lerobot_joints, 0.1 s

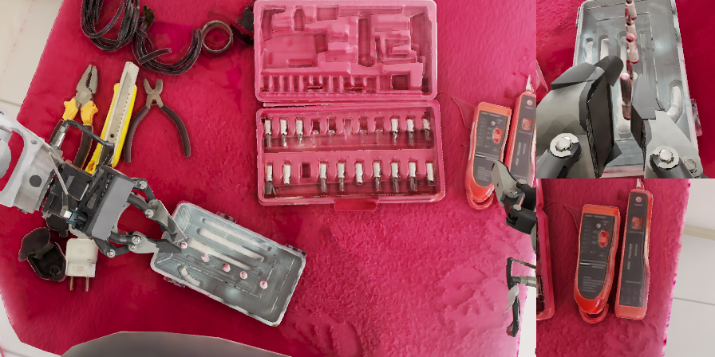R joints -90 -80 92 -127 -77 -4 64, 450 -230 163, 80 15 -59, 18 -98 0, 121. L joints 12 -32 35 -88 71 -21 54, 269 139 90, -11 -96 -27, -98 15 -15, 4. Camera 197 8 956, 19 6 -98, 29 -96 0
{"right_j1.pos": -90.1, "right_j2.pos": -79.8, "right_j3.pos": 91.6, "right_j4.pos": -127.4, "right_j5.pos": -76.9, "right_j6.pos": -4.1, "right_j7.pos": 63.9, "right_grip.pos": 100, "left_j1.pos": 12.2, "left_j2.pos": -32.5, "left_j3.pos": 35.2, "left_j4.pos": -88.4, "left_j5.pos": 70.6, "left_j6.pos": -21.3, "left_j7.pos": 54.4, "left_grip.pos": 3}

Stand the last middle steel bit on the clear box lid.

{"right_j1.pos": -90.1, "right_j2.pos": -79.8, "right_j3.pos": 91.6, "right_j4.pos": -127.4, "right_j5.pos": -76.9, "right_j6.pos": -4.1, "right_j7.pos": 63.9, "right_grip.pos": 100, "left_j1.pos": 15.7, "left_j2.pos": -34.4, "left_j3.pos": 35.1, "left_j4.pos": -84.8, "left_j5.pos": 67.6, "left_j6.pos": -20.6, "left_j7.pos": 59.1, "left_grip.pos": 0}
